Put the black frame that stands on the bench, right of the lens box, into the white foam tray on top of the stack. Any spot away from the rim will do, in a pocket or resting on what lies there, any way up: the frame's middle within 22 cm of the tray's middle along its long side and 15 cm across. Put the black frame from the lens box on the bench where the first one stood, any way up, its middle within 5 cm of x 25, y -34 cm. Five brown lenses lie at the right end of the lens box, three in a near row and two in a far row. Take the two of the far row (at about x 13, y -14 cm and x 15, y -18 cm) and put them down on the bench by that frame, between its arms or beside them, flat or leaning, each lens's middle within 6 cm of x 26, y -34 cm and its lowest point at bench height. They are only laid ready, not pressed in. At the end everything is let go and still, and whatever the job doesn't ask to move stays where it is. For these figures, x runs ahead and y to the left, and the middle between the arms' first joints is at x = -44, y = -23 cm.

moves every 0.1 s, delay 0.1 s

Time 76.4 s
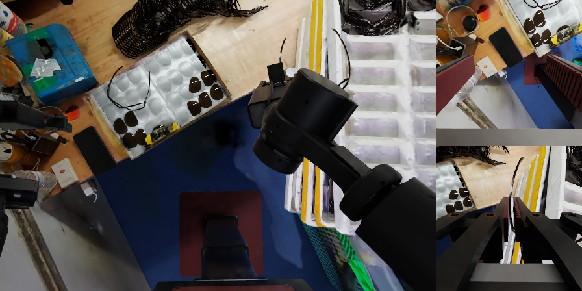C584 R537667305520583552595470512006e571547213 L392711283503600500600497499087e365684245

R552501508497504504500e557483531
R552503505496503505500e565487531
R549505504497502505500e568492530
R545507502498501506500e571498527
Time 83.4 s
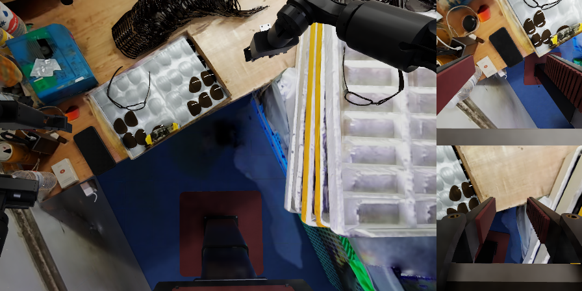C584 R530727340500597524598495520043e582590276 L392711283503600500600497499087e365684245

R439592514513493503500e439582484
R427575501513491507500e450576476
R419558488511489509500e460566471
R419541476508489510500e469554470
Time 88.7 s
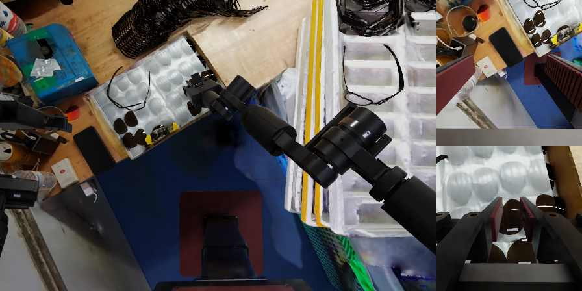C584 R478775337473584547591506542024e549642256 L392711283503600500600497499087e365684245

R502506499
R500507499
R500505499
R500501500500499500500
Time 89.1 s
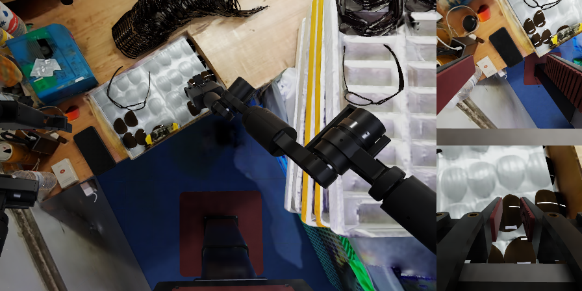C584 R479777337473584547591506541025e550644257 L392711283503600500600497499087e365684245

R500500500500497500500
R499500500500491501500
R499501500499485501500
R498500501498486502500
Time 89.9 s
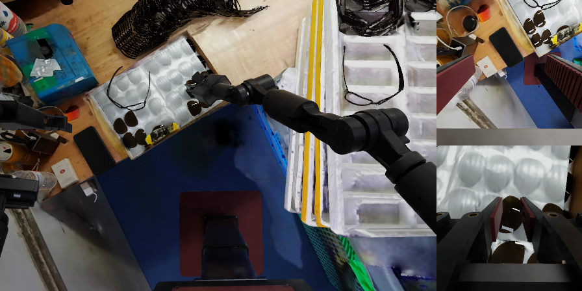C584 R477777336458584535569505572025e564645270 L392711283503600500600497499087e365684245

R498500500498486502500
R500501501498492501500
R500500501498497501500
R500496500
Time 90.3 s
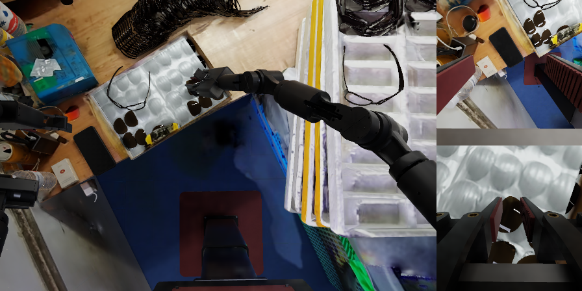C584 R477777337452584526556507583025e571649274 L392711283503600500600497499087e365684245

R500491500
R500493499500507500532
R500495502501515500532
R500497501502516499522
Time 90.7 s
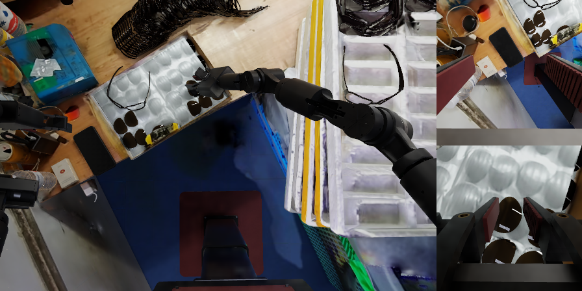C584 R478776337454584528563509578043e570646274 L392711283503600500600497499087e365684245

R499497500502516499500
R500498501502515499500
R498496501502515499500
R499497500502515498500
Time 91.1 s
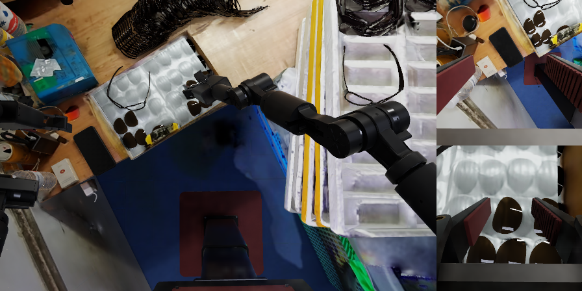C584 R479775337463584540582509557056e558641267 L392711283503600500600497499087e365684245

R497495501503514499500
R497497500502507499500
R497499499
hold
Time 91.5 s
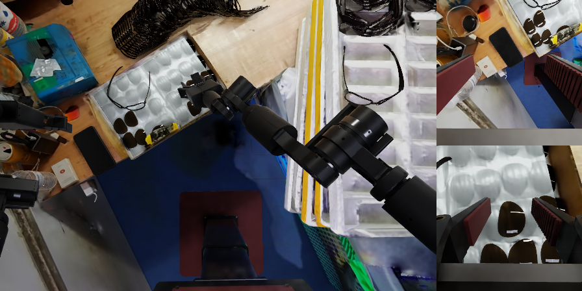C584 R477774337471583548590507543056e549641257 L392711283503600500600497499087e365684245

hold
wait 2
R500503498e500503499
R499508496500499500500e500508497
R498510495e500510496
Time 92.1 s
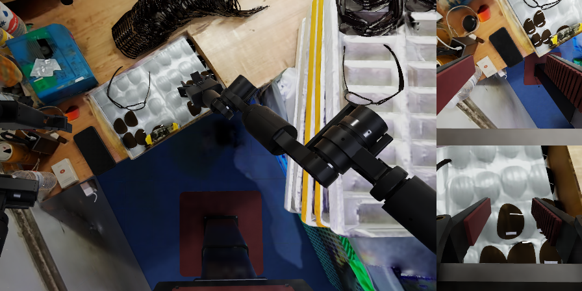C584 R478774338471583548590506543056e549642257 L392711283503600500600497499087e365684245

R499506497e500506497
hold
hold
hold
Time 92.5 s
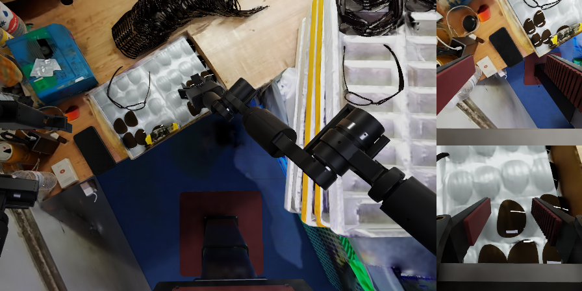C584 R477776337471583548590507543056e549644256 L392711283503600500600497499087e365684245

hold
R500503499e500503499
R501507499e501509497
R500508498e501511496
R500505498e501507497
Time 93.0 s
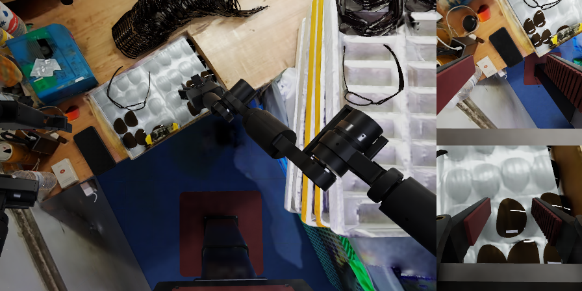C584 R477778337471583548590507543056e549646255 L392711283503600500600497499087e365684245

hold
hold
hold
hold
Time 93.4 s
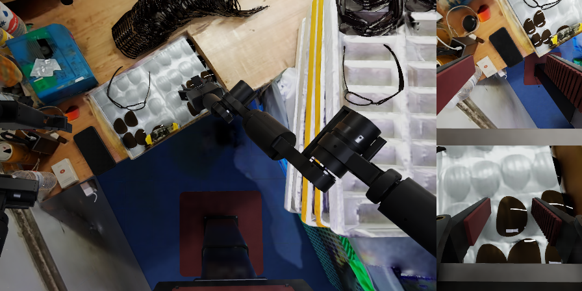C584 R477778336471583548590507543056e549647254 L392711283503600500600497499087e365684245

R500500500500499500495
R500500500500499500495
R500500501500500500495
R500500500500500500495
R500500500500500500495
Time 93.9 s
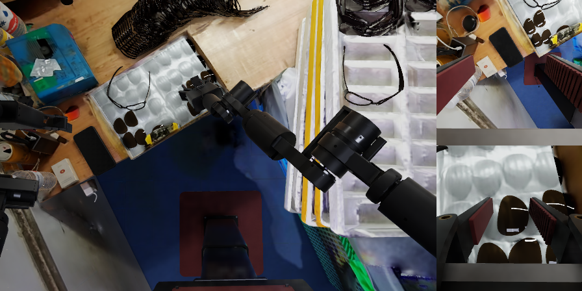C584 R477778336470583548589506544050e549647254 L392711283503600500600497499087e365684245

hold
hold
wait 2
R500501500500500500495
R500500500500500500495
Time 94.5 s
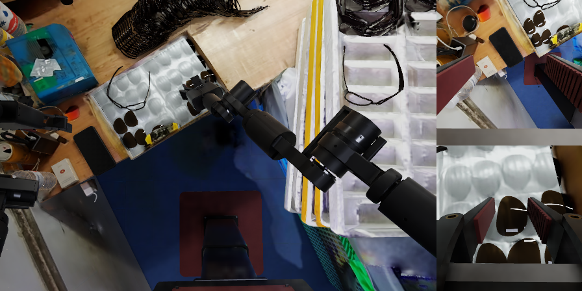C584 R477778336470583548589506544045e549647255 L392711283503600500600497499087e365684245

R500500500500500500495
R500500500500500500495
R500500500500500500495
R500500500500500500495
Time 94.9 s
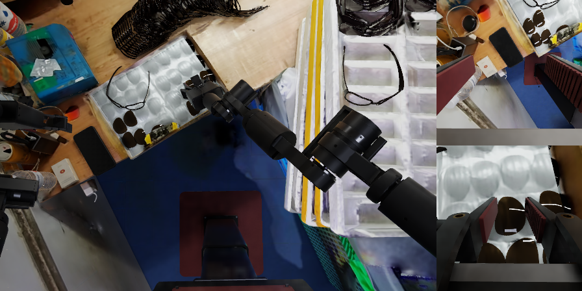C584 R477778337470583548589506544037e550647255 L392711283503600500600497499087e365684245

hold
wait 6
R500495501
R500490502
R504489502
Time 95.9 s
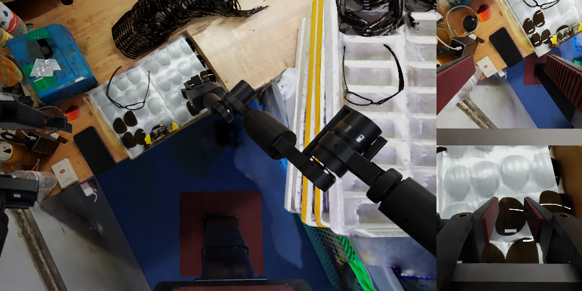C584 R477778336471583547589506544035e549646255 L392711283503600500600497499087e365684245

R506489504500501500500
R507490505501502500500
R507490505501502500500
R507490505
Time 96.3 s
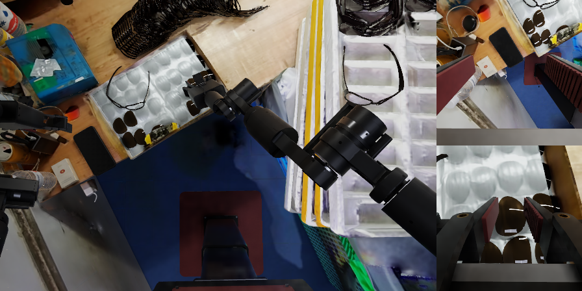C584 R480774337471583548590506543035e548639256 L392711283503600500600497499087e365684245

R508490505500502500500
R509491506
R508491506500502499500
R508491506
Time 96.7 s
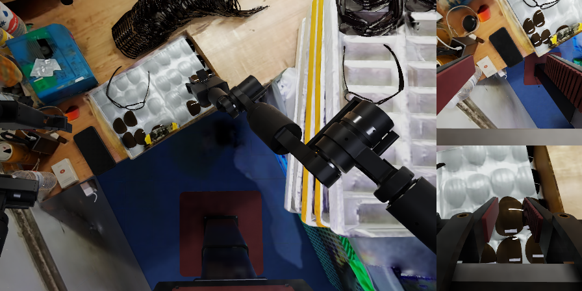C584 R483770339473583549591506540035e547634257 L392711283503600500600497499087e365684245

R508491506501501500500
R509494505501502500500
R511495507501503500500
R510497507
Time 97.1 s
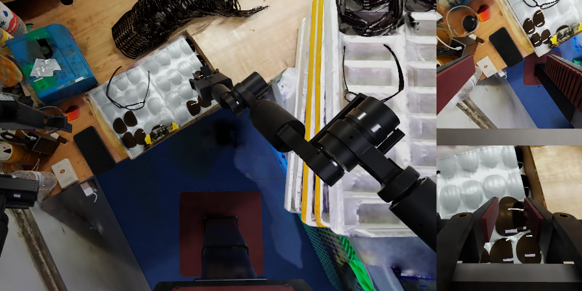C584 R486767342475583550592505538035e547631258 L392711283503600500600497499087e365684245

R511499507500502500500e505497506
R512500508500503500500
R511499508501502499500
R511499507501502499500
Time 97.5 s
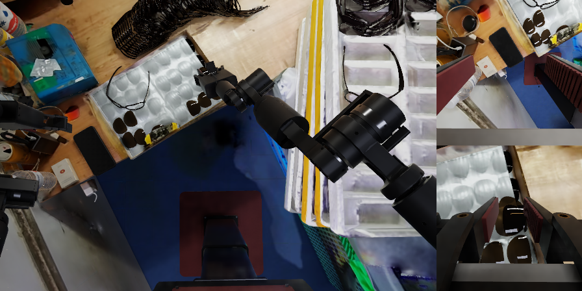C584 R491766345476582552594505534035e548629259 L392711283503600500600497499087e365684245

R510500507500502500500
R511500507500503500500
R512500508
R511500507501502500500
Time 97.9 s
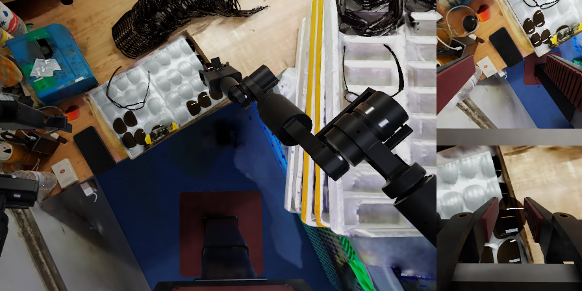C584 R495766348478582553595505531035e549629260 L392711283503600500600497499087e365684245

R510500507
R511500507500502499500
R511500508500503500500
R510500507501502500500
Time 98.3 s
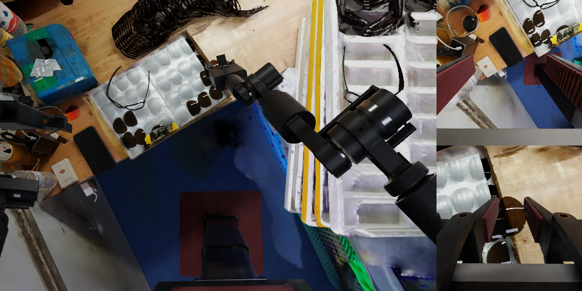C584 R500766351480582554596505528035e550629261 L392711283503600500600497499087e365684245

R510500506500502500500
R511501507500503500500
R511502508501503500500
R511504507
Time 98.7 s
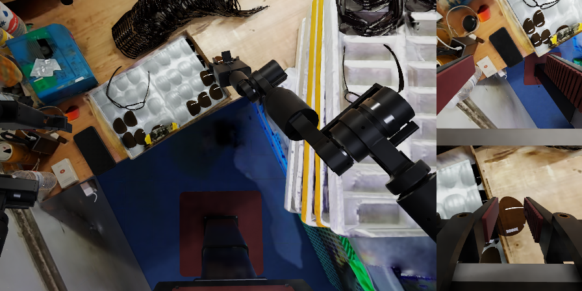C584 R504766354482581555597505524035e551629262 L392711283503600500600497499087e365684245

R510505506500502500500e506505505
R510506506
R509506507501501499500
R510507506
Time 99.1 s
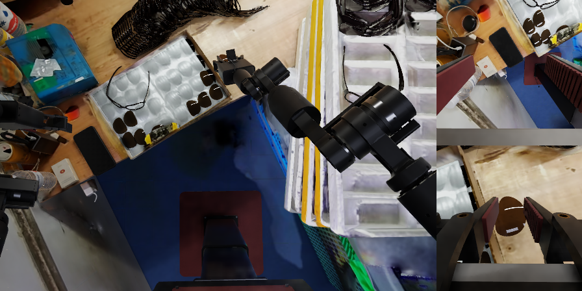C584 R508768357484581556598505521035e553632263 L392711283503600500600497499087e365684245

R510507507501502499500
R510507506
R508507506500501500500
R509507506500502500500
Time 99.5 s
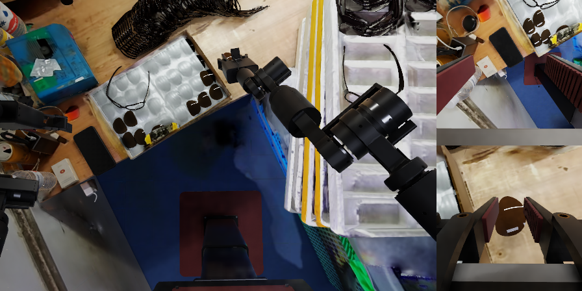C584 R511771359486581557598504519035e554636263 L392711283503600500600497499087e365684245

R509507506500502500500
R509507506500502500500
R509507505501502500500
R510507506501502499500
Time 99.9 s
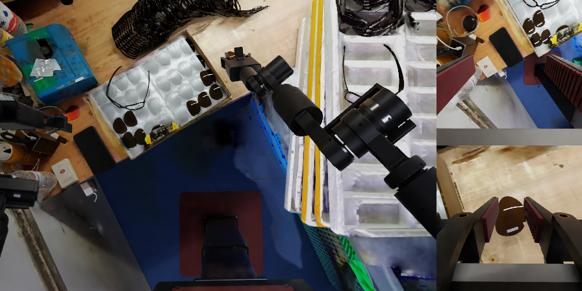C584 R515774362487581558599505516035e556639264 L392711283503600500600497499087e365684245

R509507506
R508507506500502500500
R509508505
R510508506500502500500
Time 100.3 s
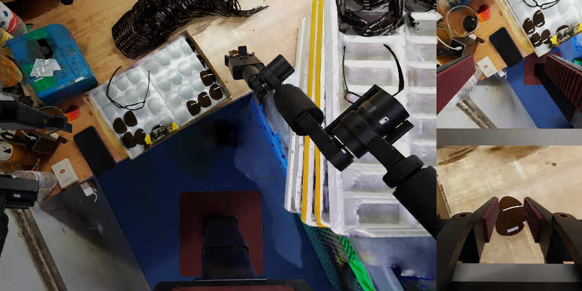C584 R518777364489580559599504513035e558644264 L392711283503600500600497499087e365684245

R510507506
R509507506501501499500
R509507506501502499500
R505504503500501500522
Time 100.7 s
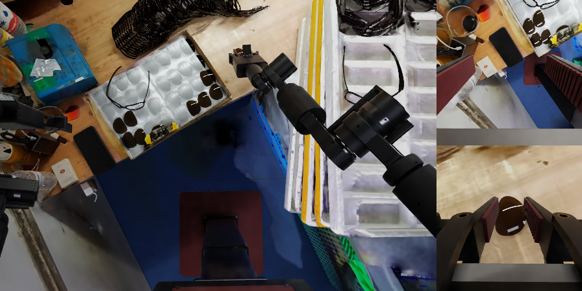C584 R522780367491580559599504509035e561648265 L392711283503600500600497499087e365684245

R502501501500500500522
R501500500500500500516
hold
hold
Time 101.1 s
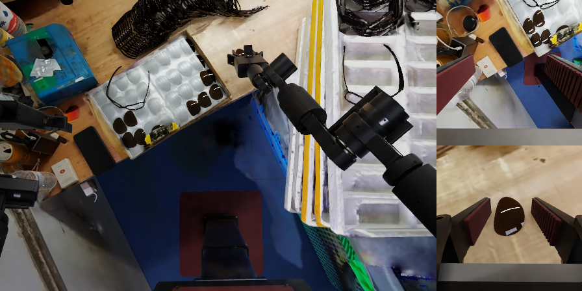C584 R524781367492580559600504509056e561650265 L392711283503600500600497499087e365684245

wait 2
R500494501
R500489501
R499487500
R500486500
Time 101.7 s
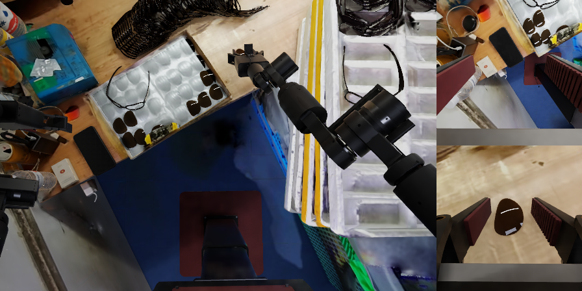C584 R524779367492580559600504509056e560646265 L392711283503600500600497499087e365684245

R500486500
R499486500
R500487500
R500487500
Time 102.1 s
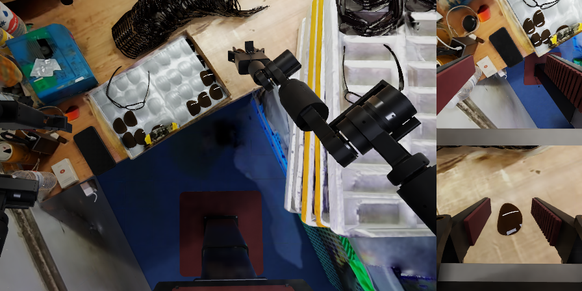C584 R524773367492580559600504509056e558639266 L392711283503600500600497499087e365684245

R500486500
R500486501
R500486501
R500486500
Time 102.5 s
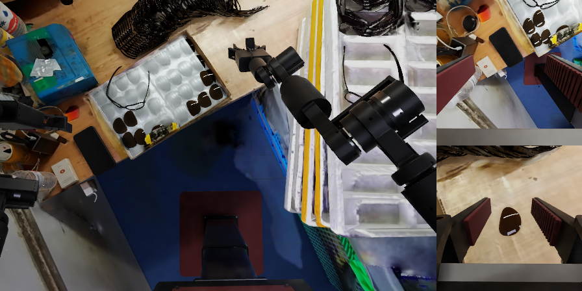C584 R524768367492580559600504509056e557633266 L392711283503600500600497499087e365684245

R500492500
R500498500
hold
hold
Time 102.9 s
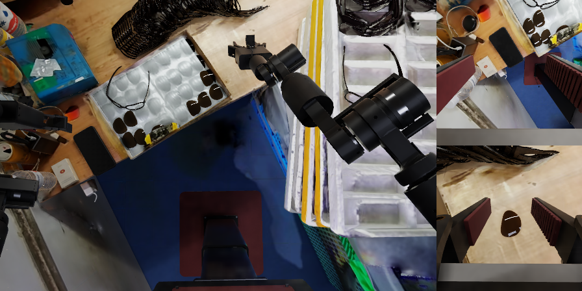C584 R523764367492580559600504509056e556630266 L392711283503600500600497499087e365684245

hold
R496501497500499500500e499500499
R486504489499496499500e498500499
R473508479498492499500e498500499
R461510471497489500500e498500499
R454508466497487500500e498499500
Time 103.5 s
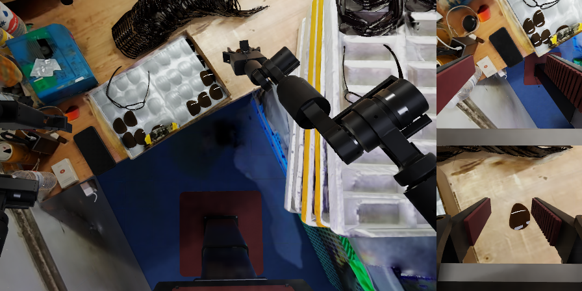C584 R516766361488581557599503517056e556629266 L392711283503600500600497499087e365684245

R451505465497486501500e498498500
R451501468498486501500e498499500
R457499473498489502500e499499500
R466498478499490501500e499500501
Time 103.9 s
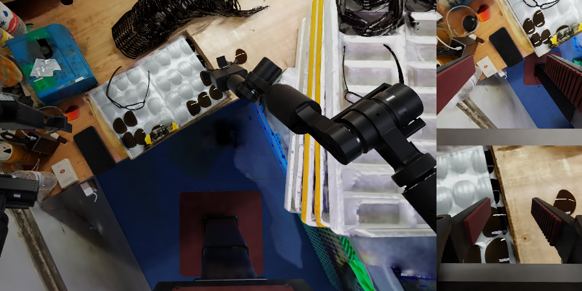C584 R497768347476583550593505536056e555629266 L392711283503600500600497499087e365684245

R479498487500496502500e500500501
R492499495e500500500
hold
hold
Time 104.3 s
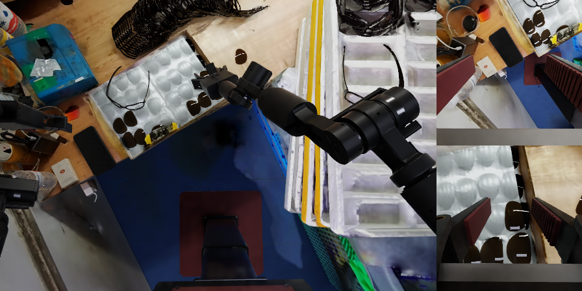C584 R489767343472583548591506542056e555629266 L392711283503600500600497499087e365684245

hold
hold
R500506501500500500461
R501512501499499500461
R501509500499499500472
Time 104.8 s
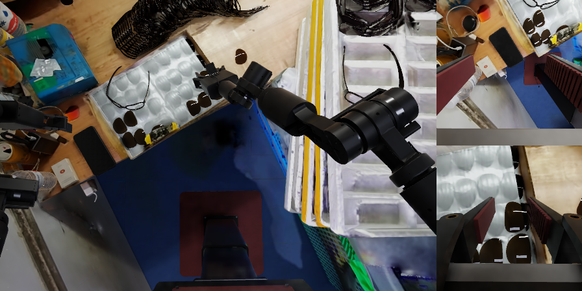C584 R489769343471583548590506543035e555630266 L392711283503600500600497499087e365684245

R500510500499501500492
R501513501500500500506
R501508501
R501509500
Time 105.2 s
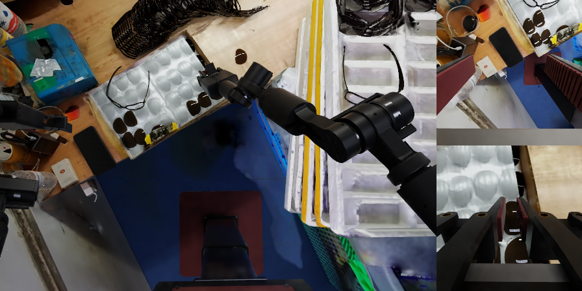C584 R489773344471583548590507543015e557635267 L392711283503600500600497499087e365684245

R501512501
R501507502
R501506500
R500507500
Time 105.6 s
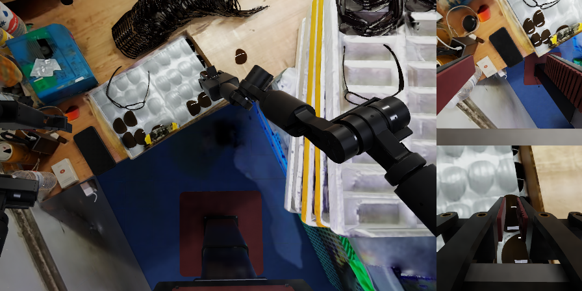C584 R490776344471583548590507543015e557639267 L392711283503600500600497499087e365684245

R496504499
R493502497
R492501496
R493500497
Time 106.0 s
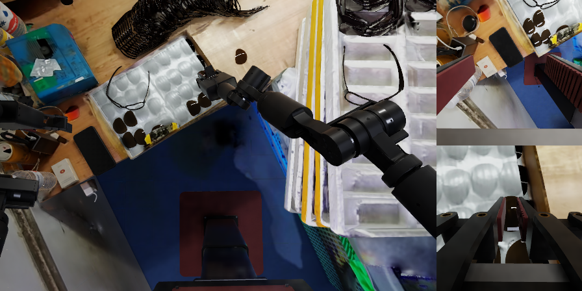C584 R487777344471583548590507543015e557642266 L392711283503600500600497499087e365684245

R493501497
R494501497
R495500497
R497501498
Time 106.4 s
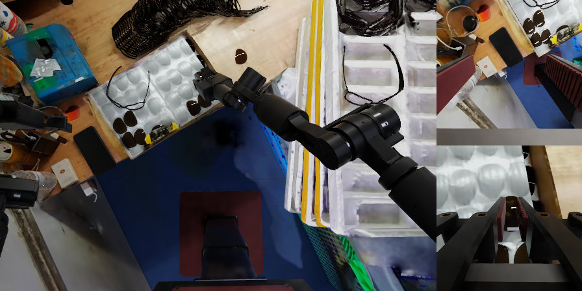C584 R485777343471583548590506544015e556643264 L392711283503600500600497499087e365684245

R499496499
R500491499
R500489502500500500540
R500489505500500499540
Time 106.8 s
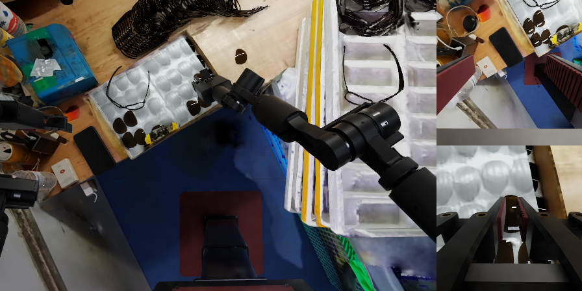C584 R484776341471583547590507544021e555641264 L392711283503600500600497499087e365684245

R501493505500500499530
R500498502500500500510
hold
hold
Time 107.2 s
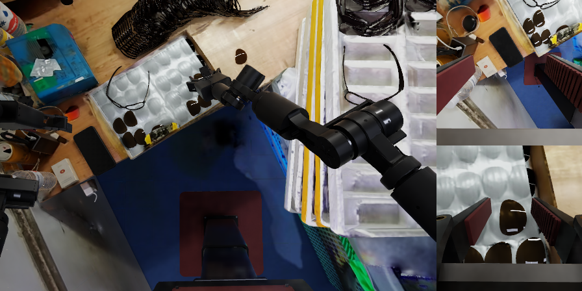C584 R485774342471583547590506543055e555640265 L392711283503600500600497499087e365684245

hold
R500502500e500503499
R498507501e500510497
R498508502e500512497
R499505500e500506498
hold
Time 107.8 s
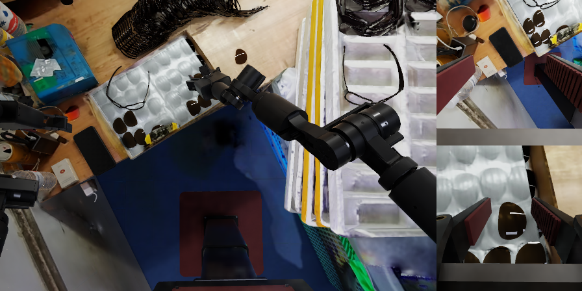C584 R484775344471583548590506543055e555642264 L392711283503600500600497499087e365684245

hold
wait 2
R500503499e499502499
R502509498e499507496
R502510497e499508496
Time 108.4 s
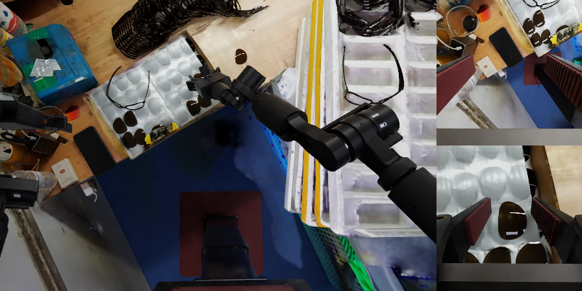C584 R484776344472583548590506543055e555643264 L392711283503600500600497499087e365684245

R501505498e500504498
hold
hold
hold
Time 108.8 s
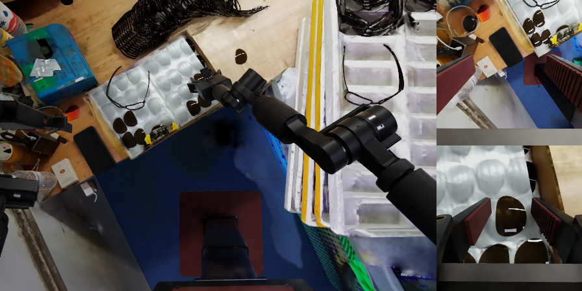C584 R485778343472583547590506543055e555645263 L392711283503600500600497499087e365684245

hold
R500500500500500501495
R500501500500500501495
R500501500500500500495
R499500500500500500495
hold
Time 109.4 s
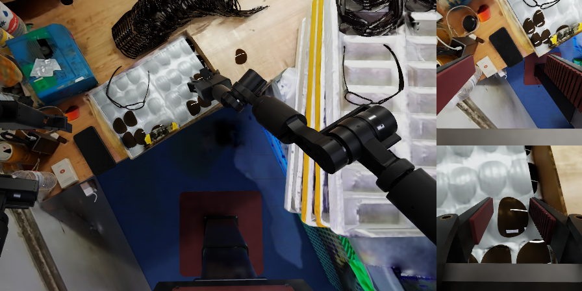C584 R484778343471583548590507543049e555645263 L392711283503600500600497499087e365684245

hold
hold
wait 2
R500500500500500500495
R500500500500500500495
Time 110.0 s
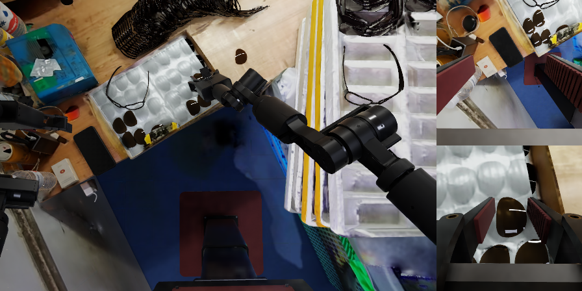C584 R484778343471583548590506543045e555645263 L392711283503600500600497499087e365684245

R500500500500500500495
R500500500500500500495
R500500500500500500495
R500500500500500500495
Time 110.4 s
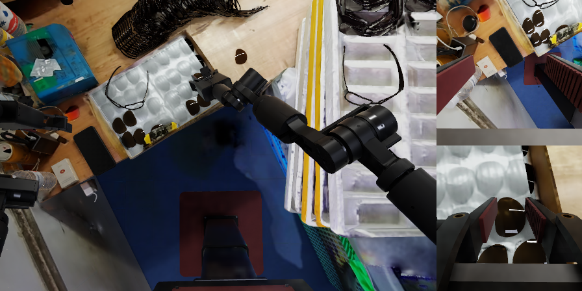C584 R485778344471583548590506544038e555645263 L392711283503600500600497499087e365684245

R500500499500500500495
R500500500500500500495
R500500500500500500509
hold
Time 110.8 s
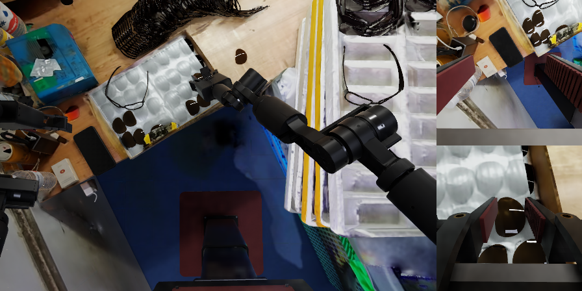C584 R484778344471583548590506544036e555645263 L392711283503600500600497499087e365684245

hold
hold
hold
R499495500
R500490501
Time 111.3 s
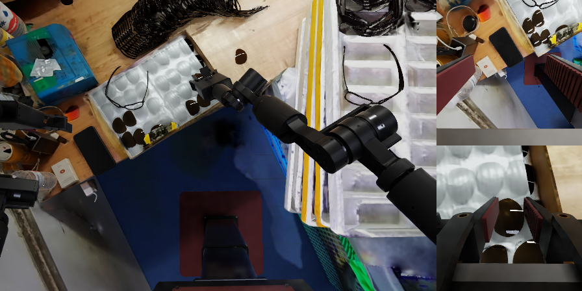C584 R484778343471583548590506544035e555645263 L392711283503600500600497499087e365684245

R500492502
R500497502
hold
hold
